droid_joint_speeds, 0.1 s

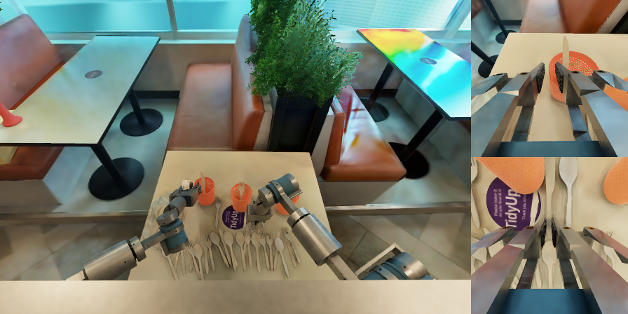R joints 130 -101 -118 -47 4 74 27, 473 -81 31, 25 2 -97, 3 -100 -1, 9. L joints -96 -91 142 -75 41 52 -72, 608 175 106, 75 -4 -66, -1 -100 4, 20. Torso joints 191. Base. Camera 51 0 916, 66 0 -75, 0 -100 0

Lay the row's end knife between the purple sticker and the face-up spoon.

[0.00, 0.00, 0.00, 0.00, 0.00, 0.00, 0.00, 0.95, 0.00, 0.00, 0.00, 0.00, 0.00, 0.00, 0.00, 0.80, 0.000, 0.000, 0.000, 0.00]
